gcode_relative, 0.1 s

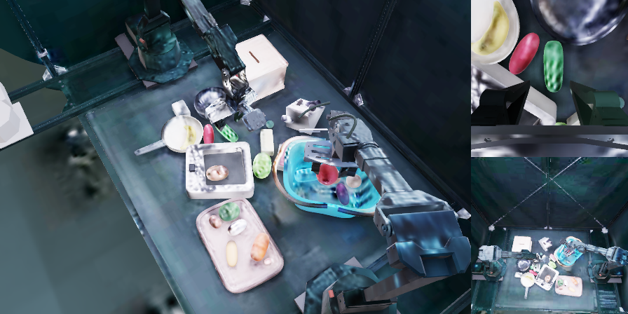R 151 -191 100, 6 7 -100, -75 66 0, 50. L 31 96 66, -10 -2 -99, 99 13 -10, 55. Camera -302 -458 957, 28 43 -86, 84 -54 0

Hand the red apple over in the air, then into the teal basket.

T1 G91 G1 X0.2 Y0.0 Z0.5 A0.1 B-0.1 C0.2 S7.7
